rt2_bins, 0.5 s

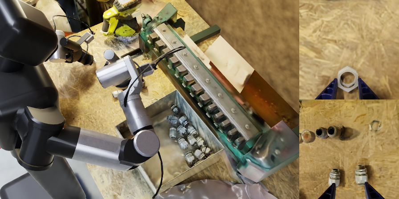R 373 -34 171, 38 28 -88, -4 -95 -32, 36. L 329 292 22, 54 18 -82, 33 -95 0, 27. Camera 41 -701 1281, 27 45 -85, 85 -53 0

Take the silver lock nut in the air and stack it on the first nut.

0 128 128 128 128 128 128 163 129 129 123 129 127 127 156
